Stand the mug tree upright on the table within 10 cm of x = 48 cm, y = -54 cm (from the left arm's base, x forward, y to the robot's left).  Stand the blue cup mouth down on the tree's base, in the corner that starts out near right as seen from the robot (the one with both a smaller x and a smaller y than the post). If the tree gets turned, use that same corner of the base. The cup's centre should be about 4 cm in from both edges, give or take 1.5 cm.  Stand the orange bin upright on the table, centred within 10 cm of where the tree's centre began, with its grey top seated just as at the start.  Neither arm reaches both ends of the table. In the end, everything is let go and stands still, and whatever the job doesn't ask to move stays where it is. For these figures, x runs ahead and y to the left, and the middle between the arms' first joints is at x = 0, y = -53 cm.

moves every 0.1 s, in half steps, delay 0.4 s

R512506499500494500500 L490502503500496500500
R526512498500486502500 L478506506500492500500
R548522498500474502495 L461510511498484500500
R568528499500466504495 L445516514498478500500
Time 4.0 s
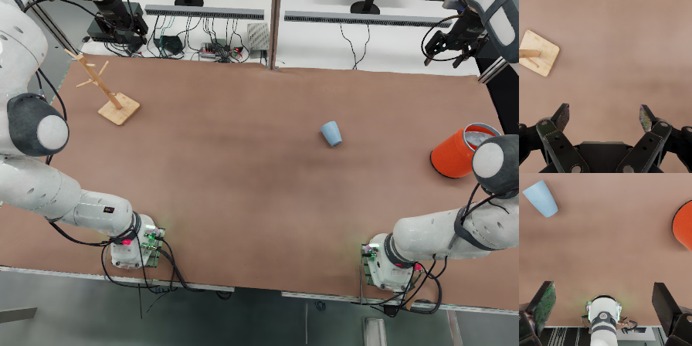C566 R647652413500600491600500492084e637606304 L390659444503600505600497497084e373607323

R582534500502460504492 L431518519498472500493
R588538499502456504500 L426520524500470500493
R588540499502454504494 L424520526500470500491
R586540499502454504500 L426518526500468500500
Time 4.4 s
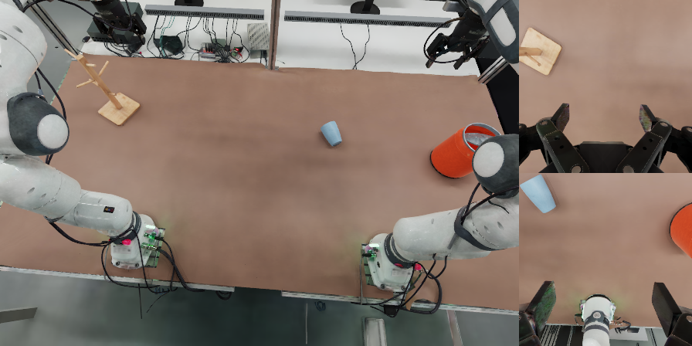C566 R651653412499599490600500500082e637606303 L387660445503600504600497501084e373607323

R586538499502454504494 L426518526500468500495
R586538499502454502500 L428516528500468500500
R586538499502454502493 L428516530500468502495
R586538499502452502500 L428514532500468502500
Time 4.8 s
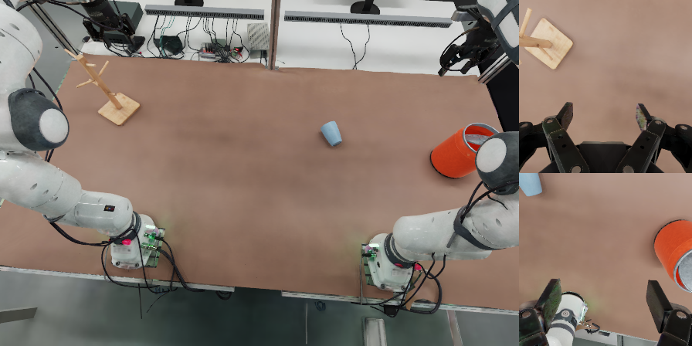C566 R663659411499599490598503521074e639606304 L376663447502600503599497516076e372607325

R588536499502452502494 L426514534500468502495
R590536499500452502500 L424514534500468500500
R590536499500454502495 L422514534500468500500
R590538501500454502500 L424514534500468500500
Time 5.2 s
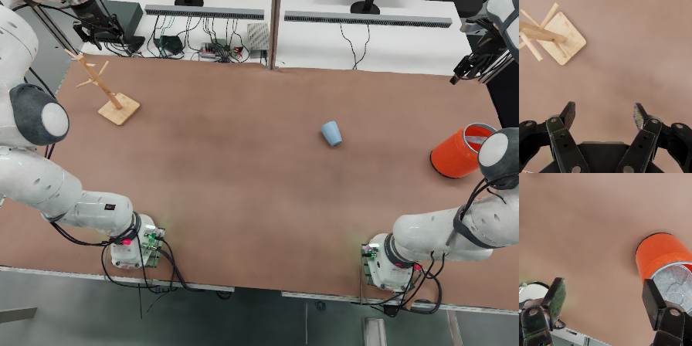C566 R676665411498599490590506543068e641607305 L364666449502600502595498531071e370608328

R591536503502454502495 L426514534500468500500
R591534503502452502500 L428514534500468500500
R591534503502452502500 L430514534500468498495
R591532505502452502500 L430514534500468498495
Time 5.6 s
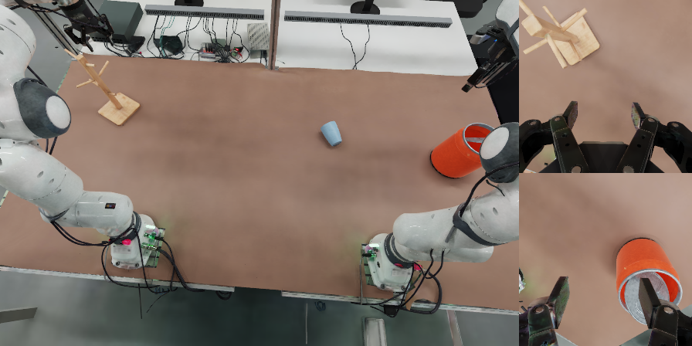C566 R688671409498599490577508563062e644608307 L353669452500600502589499546067e368610332

R593530505502454502500 L430514534500468498494
R593530507502454502500 L432514533500468496500
R595528509500454502495 L432514533500468496500
R595528511500452502495 L432514531500468496500
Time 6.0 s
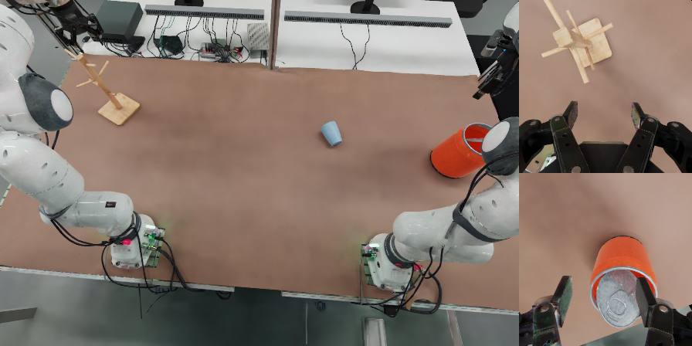C566 R701677408498599490560509579058e647609311 L341672455499600501580501560064e366612337

R595528513502452502500 L434516529500470496500
R595530515502452502500 L436518527498470496500
R591536513502456502500 L444528524498472494500
R583538514502460502500 L454532524498476494500
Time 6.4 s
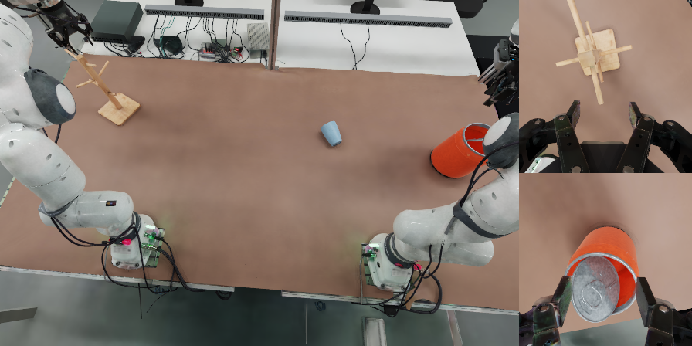C566 R713683407498599489540511591056e651611314 L329675459498600500570501571061e364615343

R563528515502470500500 L471526518500482496500
R547528514502478500500 L487520515500488496500
R535524515502482500500 L499514512502492496500
R531522514502484500500 L501510510502496496500
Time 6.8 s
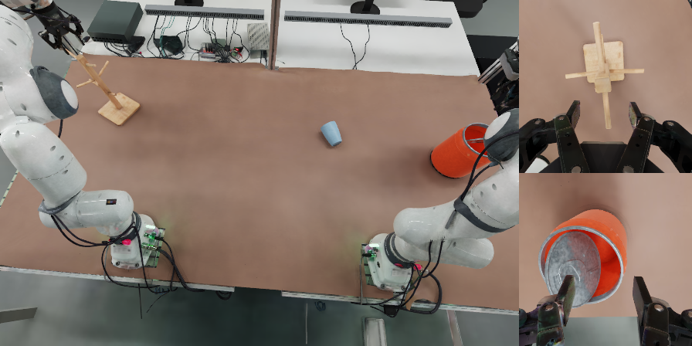C566 R726689406499599489518511598053e656615318 L319679462498600500559502581061e361619349

R529520512502486500500 L501508510504496496500
R525514510502490500500 L501506510504496496500
R521512510502492500500 L501504510504496496500
R517512511502494500500 L501502508
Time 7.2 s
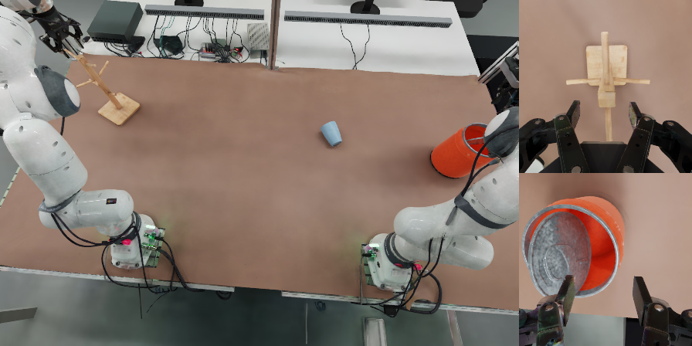C566 R732695407499599489507511599053e659617321 L316684463498600498555503584061e360622352

R515512511 L501502508
R513514511 L501500508
R513516509 L501500508
R511510507 L500500506
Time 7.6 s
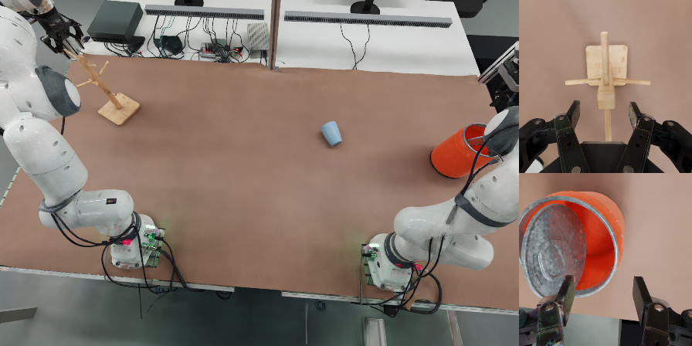C566 R734699407499599488503512599053e660618323 L315685463498600498554503584061e360622352

R509506507 L500500504
R508500505
R506498506
R506498506
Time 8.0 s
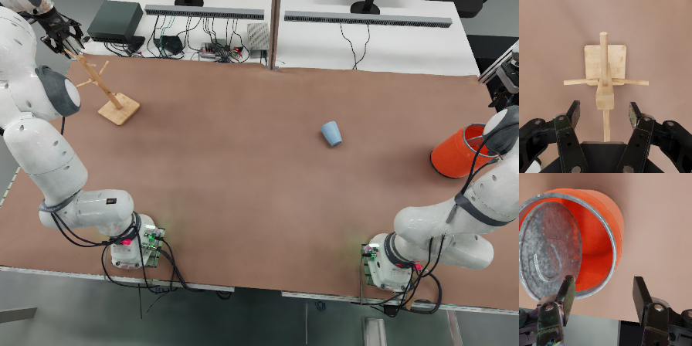C566 R735701407499599488503512599053e660619323 L315685463500600499554501584061e359622352

R506498506
R506498504
R504498504
hold
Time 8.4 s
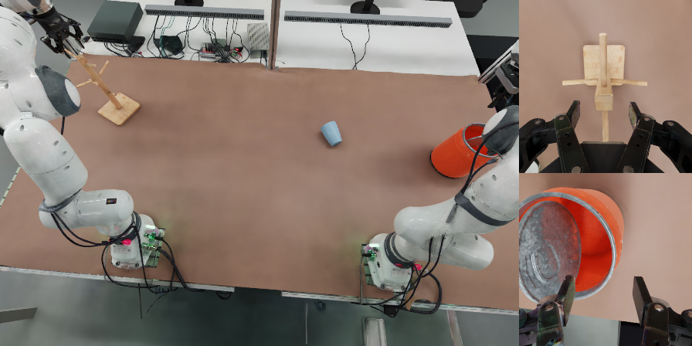C566 R735702408500599488503512599053e660619324 L315685464500600499553501585061e359622352

R498500504
R496500504
R498498504
hold
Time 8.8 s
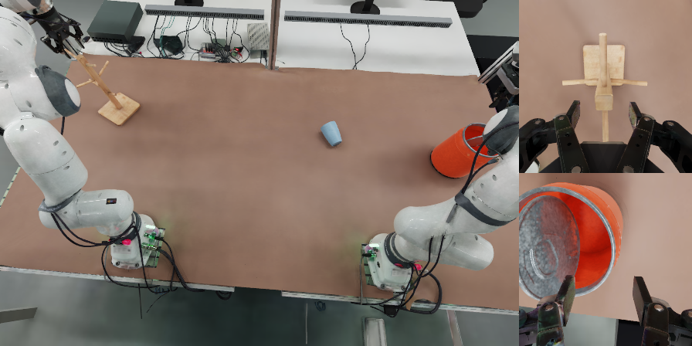C566 R736702408500599489501511599053e661619324 L315685464500600499553501585061e359622352

hold
hold
hold
hold
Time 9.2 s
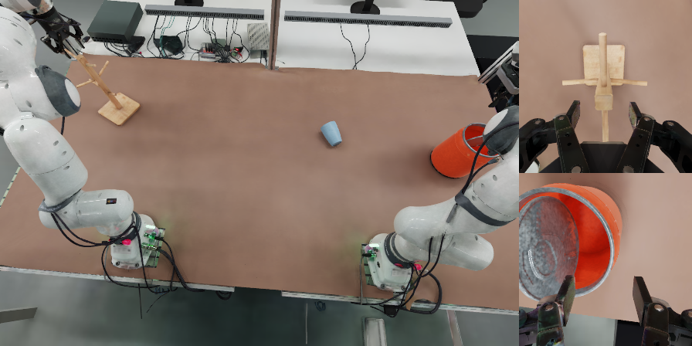C566 R736702408500599489501511599053e661619324 L316685464500600499553501585061e359622352

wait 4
R498514500
R498528500
R498550500
R498570500
R498586498
R494592496
R492594495 L500508500
R491592493 L498514500
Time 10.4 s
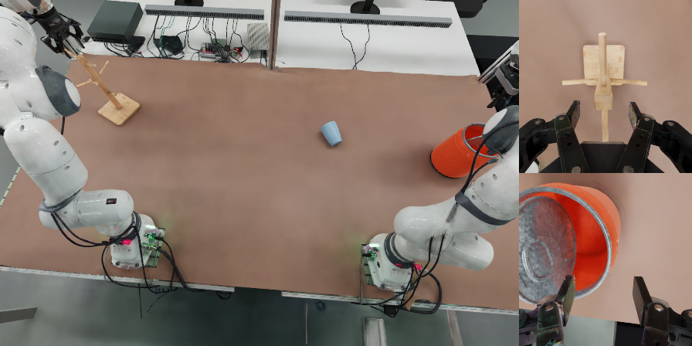C566 R736705409500599489501511599053e661620325 L316685464500600499553501585061e359622352

R491586491 L498526500
R491582491 L498538498
R491572491 L500548496
R489562491 L501556492
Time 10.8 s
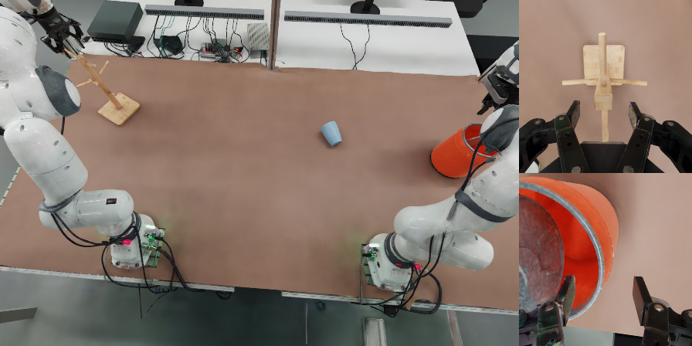C566 R737718410500599489501511599053e663623327 L316685464500600499553501585061e359622352

R489550491 L503556490
R489542491 L505552490
R491530491 L507544487
R491524491 L507536487
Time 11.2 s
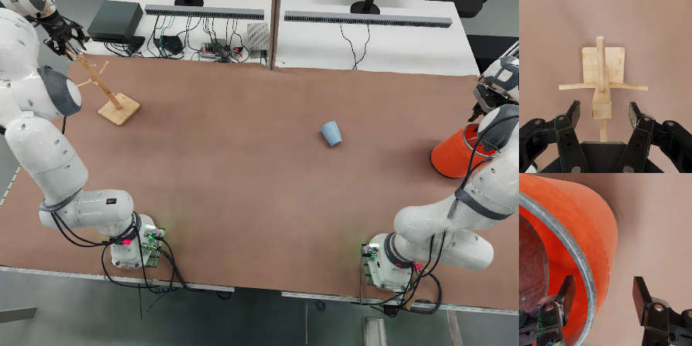C566 R737730410499599489501511599053e664625330 L315689465500600499553501585061e359623353

R491520493 L507528487
R489518493 L507522489
R489514493 L507514489
R489510491 L507510489
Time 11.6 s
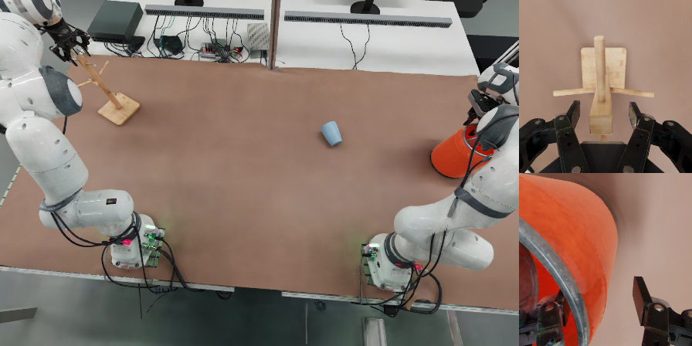C566 R737736410499599489501511599053e665627331 L314696465499600499553501585061e359623354

R489508491502500500460 L509506489500502500460
R491506493502500500460 L509506489500502500460
R489506493502500500460 L507506489500502500460
R489506493502500500465 L505506488500502498460
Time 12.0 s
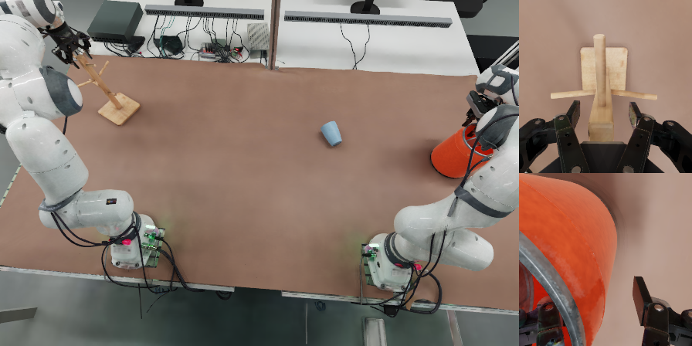C566 R737738410499599489501511599053e665627332 L314699465499600499553501585061e360623354

R487506493502500500482 L505504488500502498472
R487508489500500500489 L505504490500502500474
R489508483498500500493 L507504491500502500474
R489508485498500500493 L508502493500502500474
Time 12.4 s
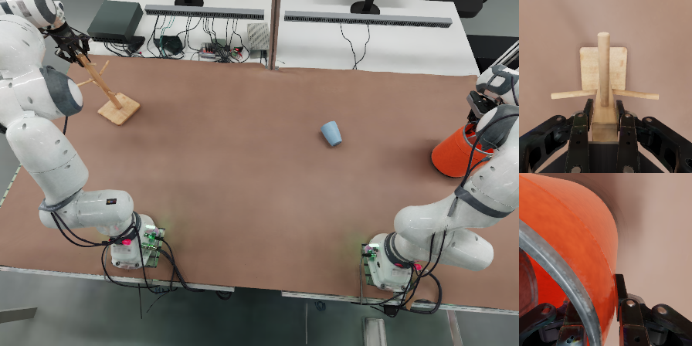C566 R737738410500599489501511599015e665627331 L315699465499600499553501585027e360623354

R491508487498500500493 L508502495
R491508489 L508502497
R491508489 L508502497
R491508491 L506502500
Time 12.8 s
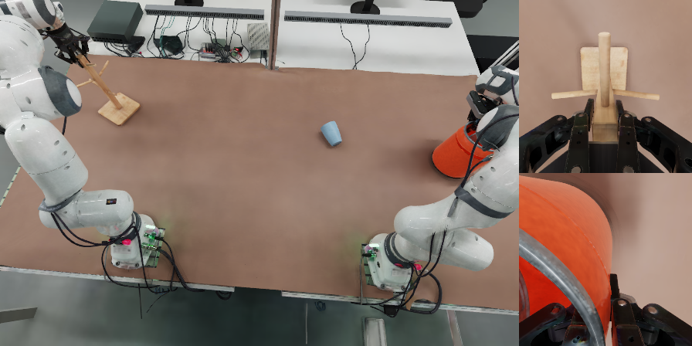C566 R737738410500600491501509600008e665626331 L314699464499600500553501585027e360622353

R491508491 L504502500
R491492491 L502490500
R491478491 L502478498
R491456491498500502493 L502460498
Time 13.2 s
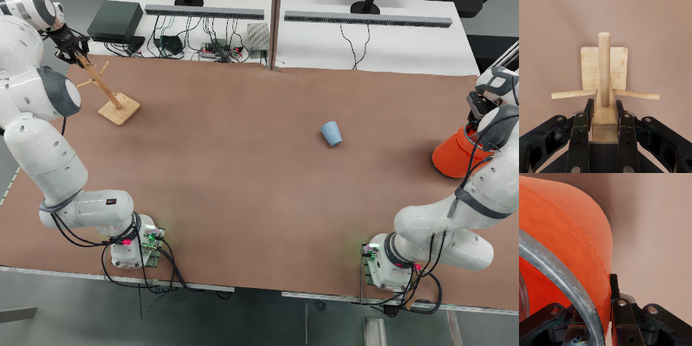C566 R737738410500600492501508600008e665626330 L315699464499600500553500585027e360622352

R491432491502500502493 L500442498
R493408492504500502493 L496428498
R496388494508500499493 L488414503
R498396494508500501493 L482424505
R496414494506500502493 L480438506
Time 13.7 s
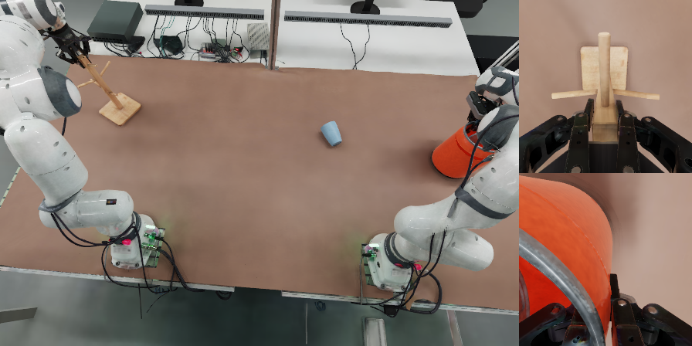C566 R736738410500600491501509600008e664625330 L316699464500600499554501584027e360622352

R496438496 L478454506
R496454498 L478464504
R498460498502498502493 L478466504
R500462500 L478466504
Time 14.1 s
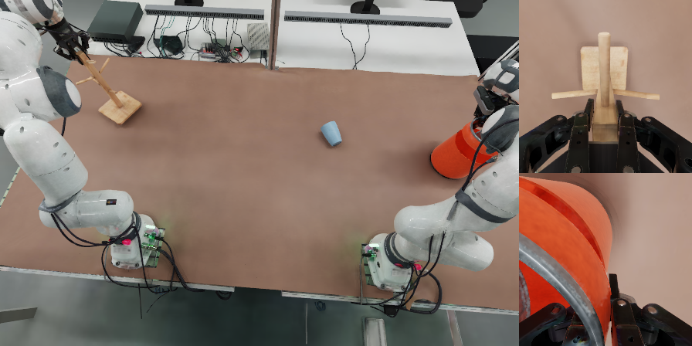C566 R736727409501600494502506600008e663622326 L318694463500600499554501584027e361621351

R500464500 L478468506
R500466498 L481472510
R500468498 L487482511
R500470498 L493494511
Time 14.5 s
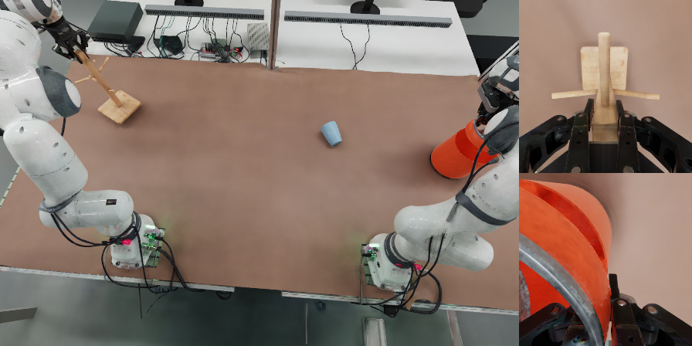C566 R736723409501600496502504600008e662620324 L318692463501600498554501584027e361621351

R500472500 L497504508
R500480502 L498508506
R502490504 L500506502
R504498506
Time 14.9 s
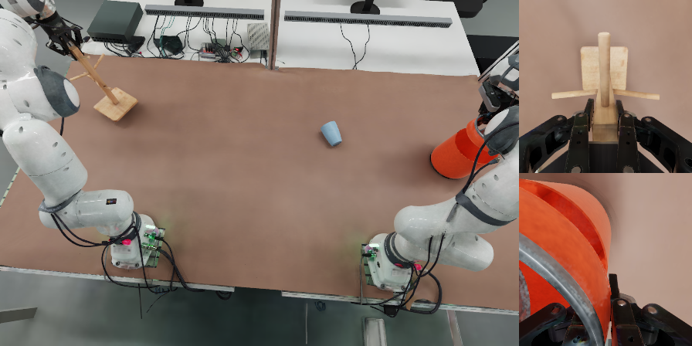C566 R736722409500600496502504600008e661619324 L316688463500600499553500585027e360621351

R504504506
R504504506 L500494498
R504504506 L500496498
R506504506 L502498496
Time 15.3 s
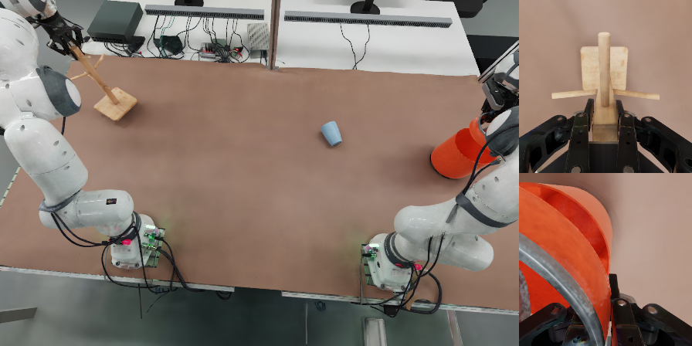C566 R735719408500600497501503600008e661618322 L315689464500600499553501585027e360622352

R506506504 L502498496
R506506504 L502498496
R504506504 L502498496
R502504504 L502498496
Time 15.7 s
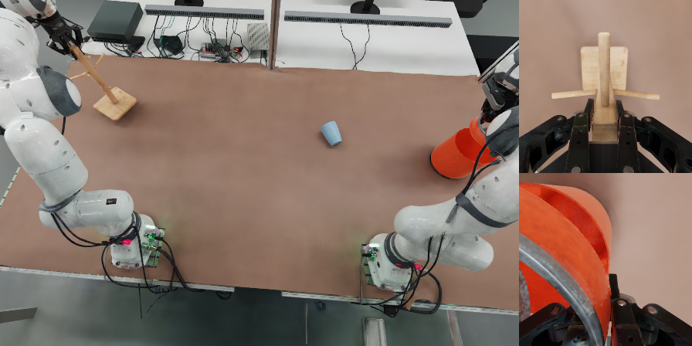C566 R735718408500600497501503600008e661618322 L315689464499600499553501585027e360622352

L502498496
L502498496
L502500496
L502500496
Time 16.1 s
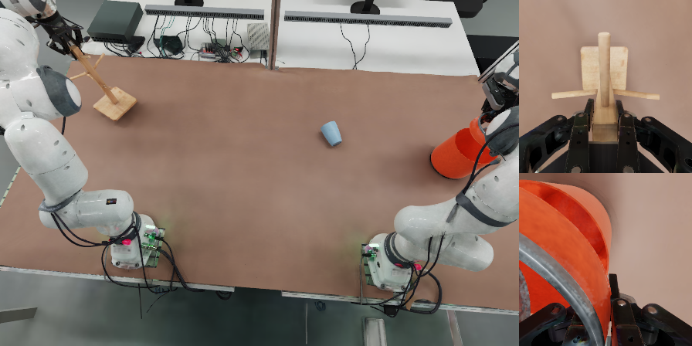C566 R736719409500600496501504600008e661619323 L315689464499600499553501585027e360622352

L502502496
L502502496
L502502498
R498504498506500500493 L502502498
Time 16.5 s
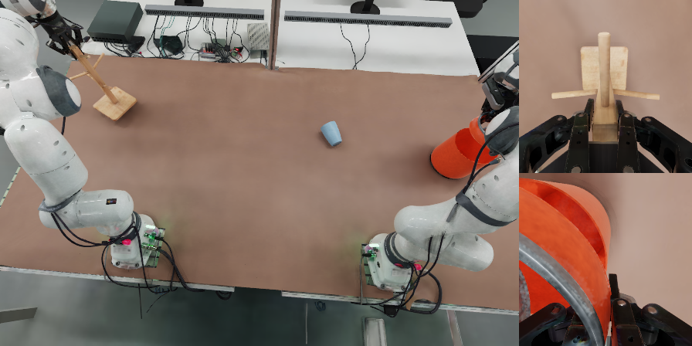C566 R736719409500600496501504600008e661619323 L315688464499600499553501585027e360622352

R498510500512500499493 L502502498
R498518500522500498493
R498524496528500496493
R493522487526500496493
R486516481526500496493
R482510481526500496493
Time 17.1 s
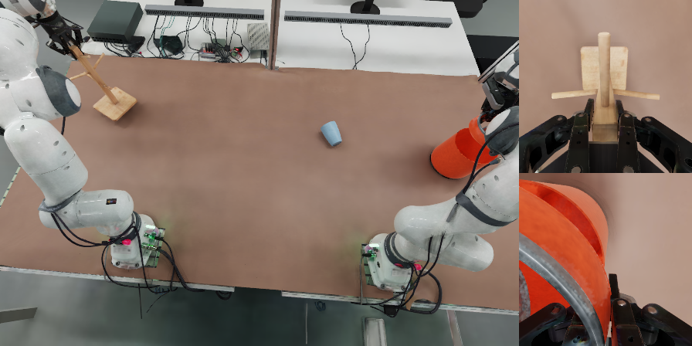C566 R736720410499600499501501600008e662619323 L315688464499600499553501585027e360622352

R480508481526498496493
R482506481522498496493
R482506479520500496493
R484502481514500497493
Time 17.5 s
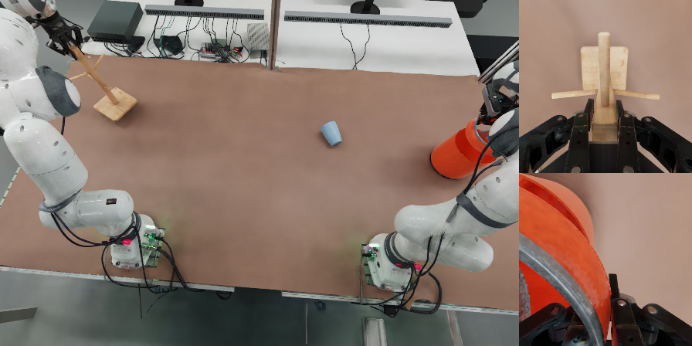C566 R738724412500599511502489599008e662618321 L315688463500600499554501584027e360622352

R484498481510500497493
R487494483506500498493
R487492485506500496493
R489492485506500496493
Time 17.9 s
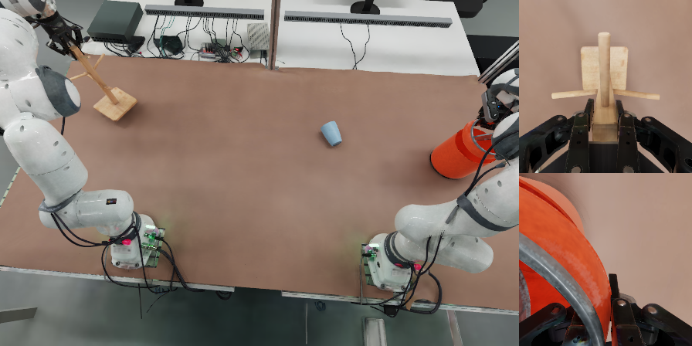C566 R737726412500598521501479598008e661616318 L315688463500600499554501584027e360622352

R489494485
R487496483
R487500483
R491504489
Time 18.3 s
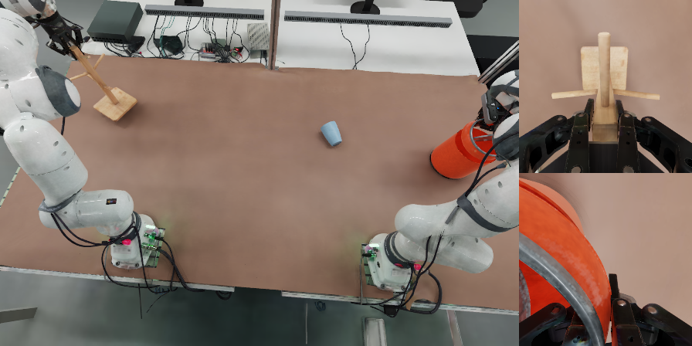C566 R737726412501597523501477597008e661615317 L315688463500600499553501585027e360622352

R496506494
R500506500
R504504504
R504502506
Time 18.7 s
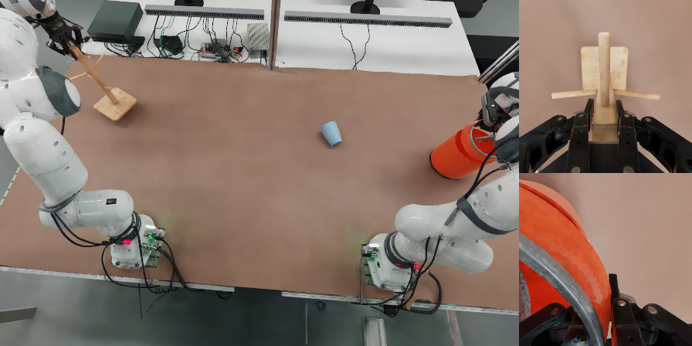C566 R735725410502597525501475597008e659614315 L315688463499600499553501585027e360622352

R504502506
R504502506
R504502506
R504502506
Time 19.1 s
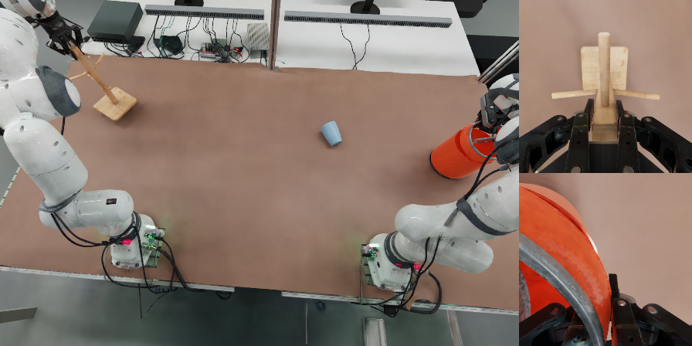C566 R735726409502597525501475597008e658613314 L315688464499600499553501585027e360622352

R504502506
R504502506
R507506508
R509510511496500500493
R509514511
R511516511
R509518509
R506518506
R504518504
R504518504
R504512504
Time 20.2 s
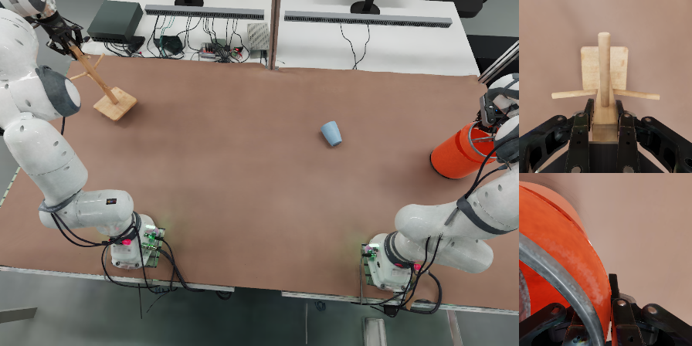C566 R735727410502597524501476597008e659614315 L315688464499600499553501585027e360622352

R504508504
R504504500
R504504494
R503504490
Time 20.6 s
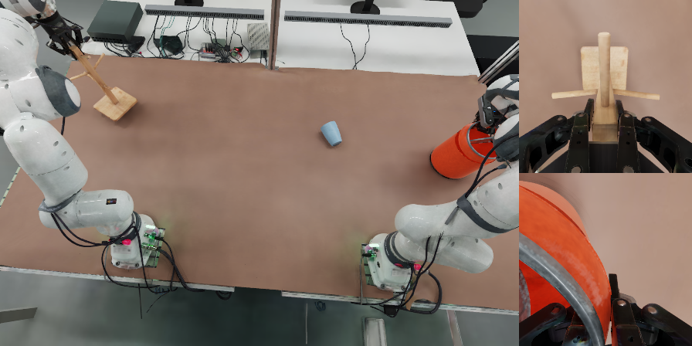C566 R735729410501597524501476597008e660615316 L315688464499600499553501585027e360622352

R503504488
R501504488
R501504490
R499504490498500500515
R499504490498500500515
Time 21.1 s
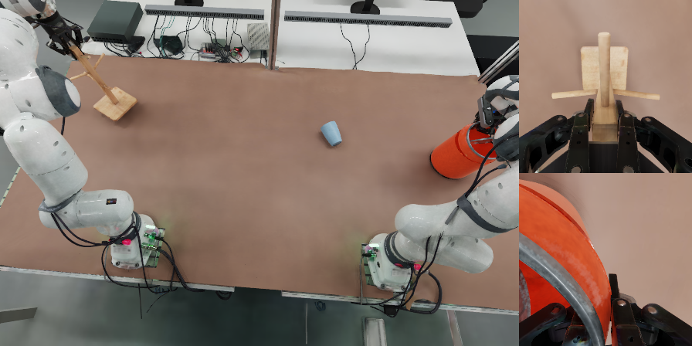C566 R736729410502597524501476597008e660615316 L315688464499600499553501585027e360622352

R499504490498500500515
R499504490
R497504490
R495502492
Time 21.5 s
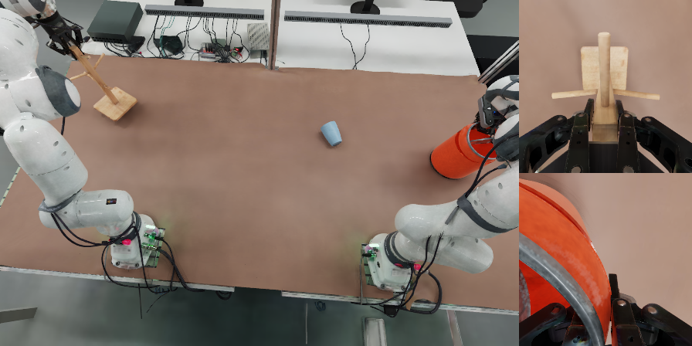C566 R736729410502597524501476597013e660615316 L315688464499600499553501585027e360622352

R496502494
R498500496
R498498496
R498498498
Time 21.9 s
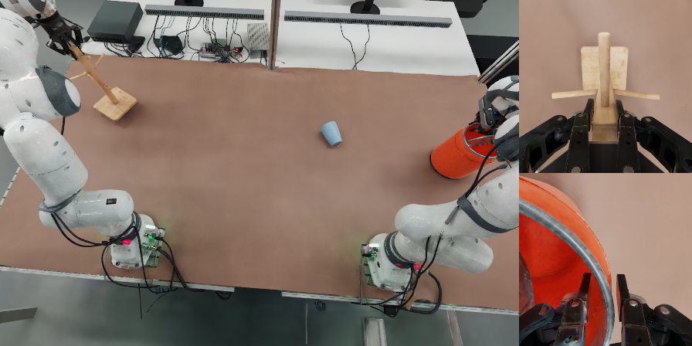C566 R736730409502597523501477597022e660615316 L315688464499600499553501585027e360622352

R498498498
R498498496492500501506
R498498496486500501506
R500496496472502502516
R504494500464506501511
R509494507458508501520
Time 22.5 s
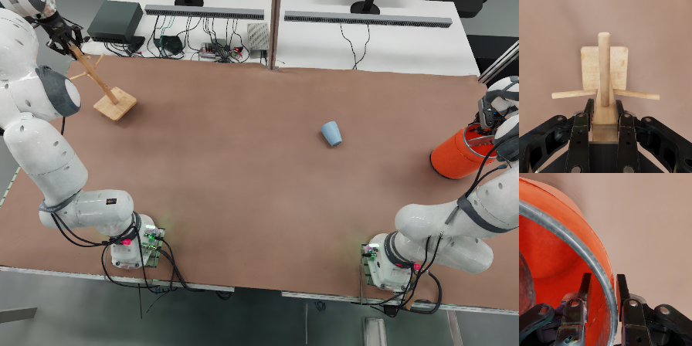C566 R736730409501597523501477597022e660615316 L315688464499600499553501585027e360622352

R515502513456510499511
R521510516462508499514
R526514520468508497505
R527514518478508496500
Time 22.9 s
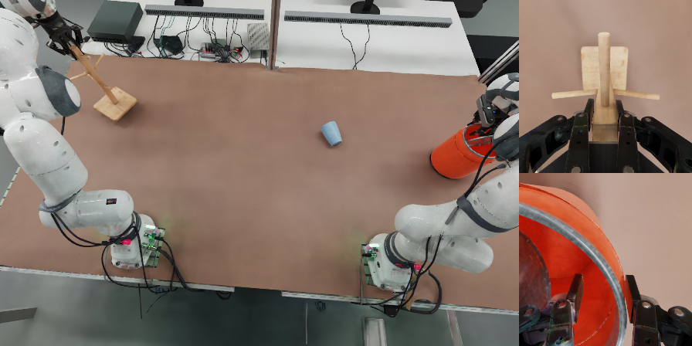C566 R733729406499599511500489599039e660616317 L315688464499600499553501585027e360622352

R525510516486506495500
R521506512492506495500
R519502509494506494500
R515500507494506496500
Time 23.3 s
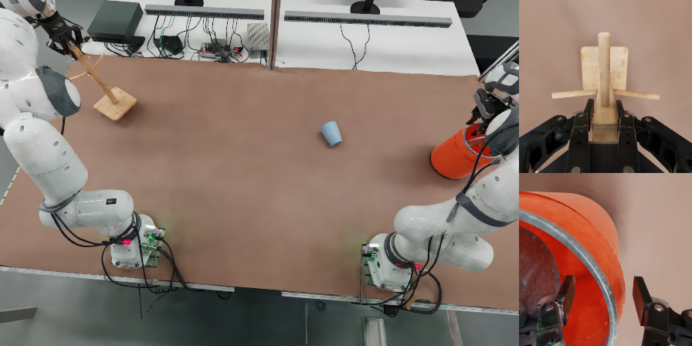C566 R733729406498600495501505600053e662619323 L315688464499600499553501585027e360622352

R515500507494506496500
R513502509496504496500
R509504509
R504506506
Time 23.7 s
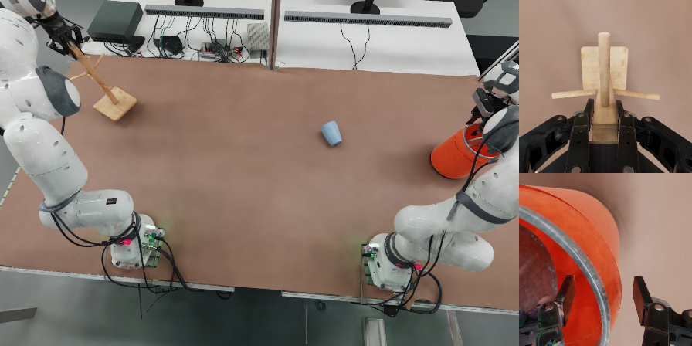C566 R734730406498600492502508600053e663621326 L315689464499600499553501585027e360622352

R502504502
hold
R500496498
R500496498
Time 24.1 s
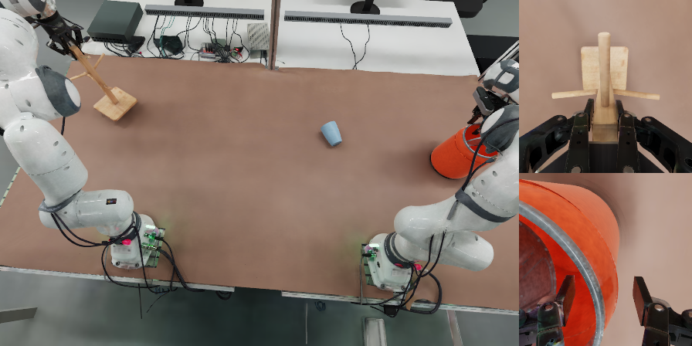C566 R736730407499600490504510599053e663623327 L315689464499600499553501585027e360622352

R498496498
R498498498
R498498496
R496498496
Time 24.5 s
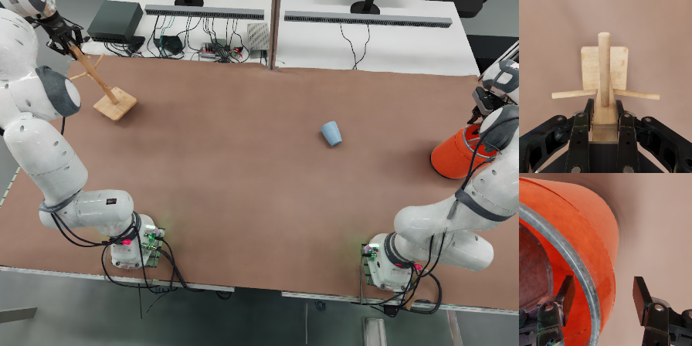C566 R736730408500599490504510599053e663623328 L315689464499600499553501585027e360622352

R496498496
R496498496
R496492494506500502500
R495486492514500501500
R495482490518500501500
R491482489522500500500
R487488489520498502500
R483494493516498505500
R482500497512498505460
R484502501510498505460
R486504505510498505460
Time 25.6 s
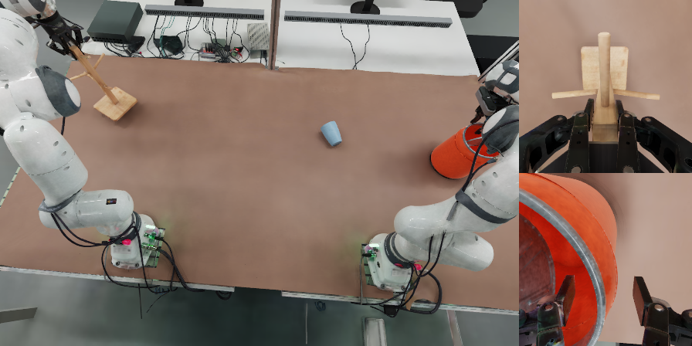C566 R738728407502600494505506600053e663621326 L315689464499600499553501585027e360622352

R486504505510498505465
R486506495506498506481
R489504491504498504489
R496496498504498502494
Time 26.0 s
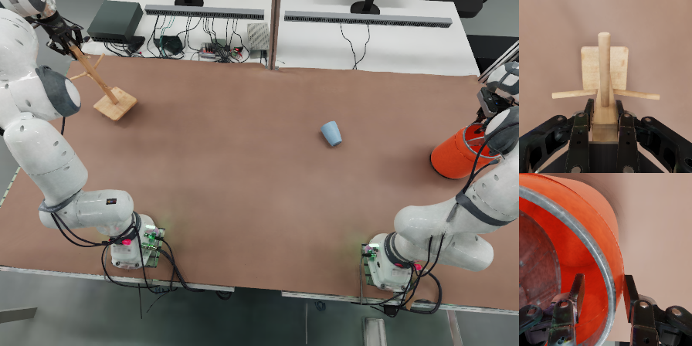C566 R737727406502600497505503600028e662619323 L315689464499600499553501585027e360622352

R498492504502500500494
R501492508502500500494
R501496508
R502498506
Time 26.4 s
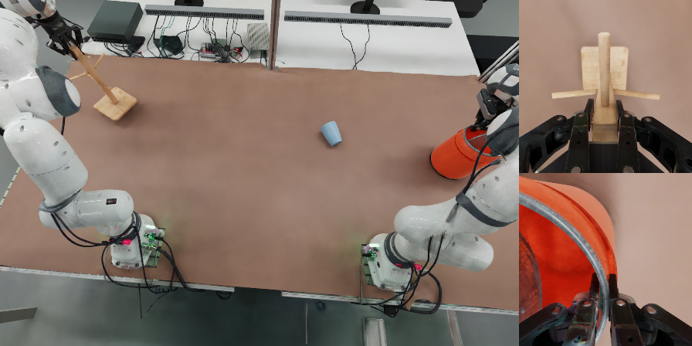C566 R736728406499600499505501600006e662619322 L315689464499600499553501585027e360622352

R504500504
R504500502
R504492502
R504482502
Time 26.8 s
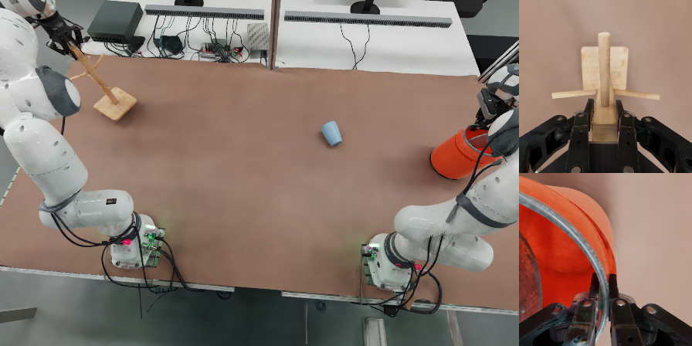C566 R735727406499600501504499600006e661618321 L315689464499600499553501585027e360622352

R504468502
R504458502
R502456502
R502460498
R502474498
R502484496
